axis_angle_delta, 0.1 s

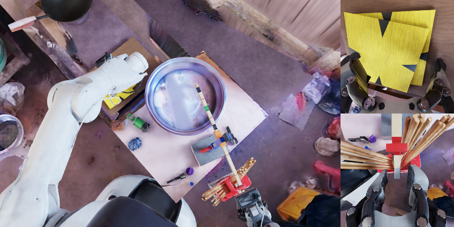R 307 -245 210, 40 54 -74, 82 -57 2, 36. L 470 404 17, -11 36 -92, 96 -18 -19, 115. Camera 236 -1 1176, 19 12 -97, 51 -86 0

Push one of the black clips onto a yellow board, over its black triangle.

right rotation: 0.17 0.94 0.28 0.1; gripper: 3.6
left position: -0.3 -0.1 0.0; rotation: -0.08 -0.57 -0.82 0.2; gripper: 11.6
